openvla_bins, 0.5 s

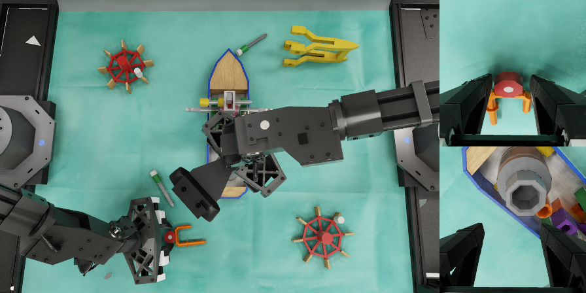R 39 25 573, 1 18 98, -68 -72 14, 46. L -113 190 649, 27 22 94, -13 -96 26, 33. Camera 687, -1 -19 -98

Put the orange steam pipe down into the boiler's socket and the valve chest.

181 120 117 127 131 127 182 128 128 128 128 128 128 127
